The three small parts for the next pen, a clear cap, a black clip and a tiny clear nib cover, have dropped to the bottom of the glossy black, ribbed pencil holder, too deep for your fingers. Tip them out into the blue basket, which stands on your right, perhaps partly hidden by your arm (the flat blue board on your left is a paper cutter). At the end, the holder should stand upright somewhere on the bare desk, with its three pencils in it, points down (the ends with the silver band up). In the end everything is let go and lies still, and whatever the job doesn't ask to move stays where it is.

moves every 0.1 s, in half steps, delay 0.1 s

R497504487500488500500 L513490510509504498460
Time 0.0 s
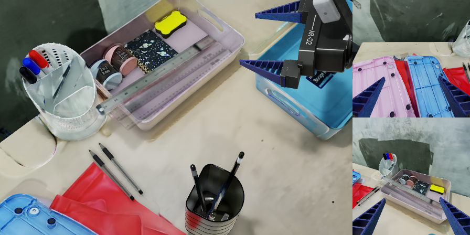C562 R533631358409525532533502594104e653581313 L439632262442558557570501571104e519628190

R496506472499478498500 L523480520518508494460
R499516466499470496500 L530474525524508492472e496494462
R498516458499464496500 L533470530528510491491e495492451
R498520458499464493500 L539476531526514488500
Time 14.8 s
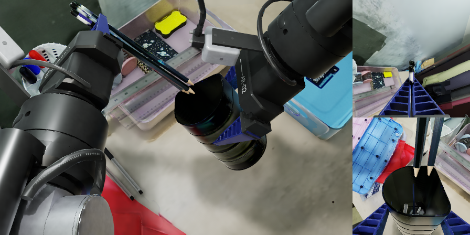C562 R517633319442580485502520598078e607541354 L480596339506514599562422508005e486611211

R502502496
R502502496
R502500496
hold
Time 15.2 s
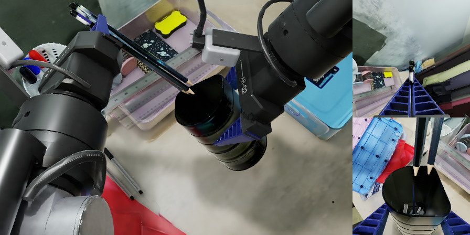C562 R517633319442580484502521598078e607541354 L480596339506514599563422508005e485611211

hold
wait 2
R509504508496510501490
R519506518488520501490
R531510527484526502490
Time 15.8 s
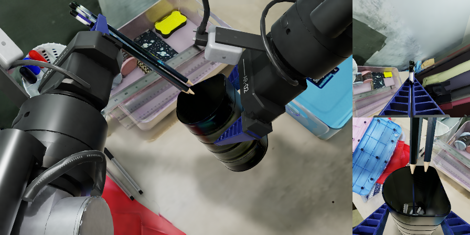C562 R519633320441579485509525596078e611540353 L480596339506514599563422508005e485610210

R535510529482530503490
R538512529482530503490
R535510529481530502490
R536512530480532503490
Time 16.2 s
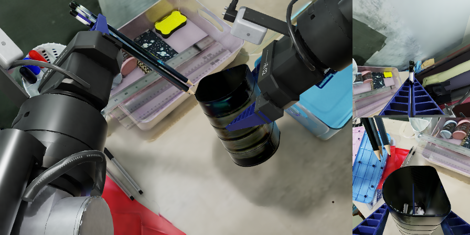C562 R525635325436576488526537589078e619539350 L480596339506514599563422508005e485610210

R536512533481532505490
R538512533480530503490
R536510533480530503490
R535512536481530505490
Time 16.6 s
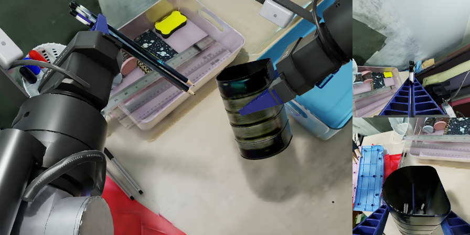C562 R533637332430571492546553572078e627538345 L480596339506514599563422508005e485610210

R536512533480530503490
R537514535480530503490
R536512533478528504490
R538512533477528503490
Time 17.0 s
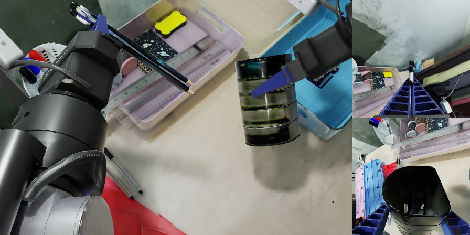C562 R538638337427568495556564553078e630536342 L480596339506514599563422508005e485610210

R537512535477526503490
R537512535477526503490
R537512535477524503490
R538512533476524501490
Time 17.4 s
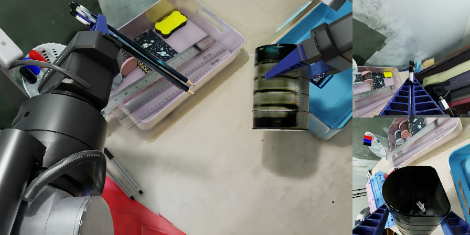C562 R546640345424565497562574525078e630535342 L480596339506514599563422508005e485610210

R538514533474524500490
R536512533473522501490e484500512
R536512533473522501490e483504513
R537512532474522500490
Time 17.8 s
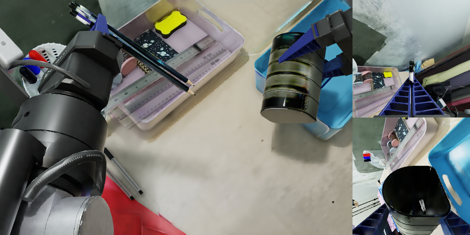C562 R553642351423563497563577497078e628536343 L480596339506514599563422508005e485610210

R536512530473520498490
R534512532472520499490
R534512532472520499490
R535512529472518496490
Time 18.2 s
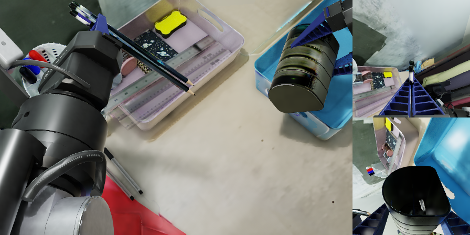C562 R560644357422562495561574470078e627538345 L480596339506514599563422508005e485610210

R533510530472518496490
R525514529472520496490
R517520525473520498490
R506520521473520501490
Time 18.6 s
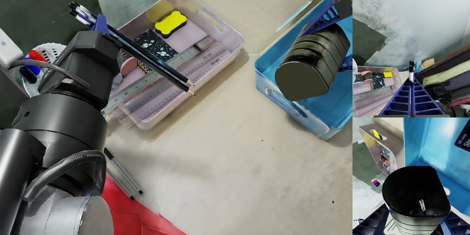C562 R564646361422562493556565449078e626542347 L480596339506514599563422508005e485610210

R503522523473522501490
R503522523473522501490
R504520522472520504490
R506516521472520506490
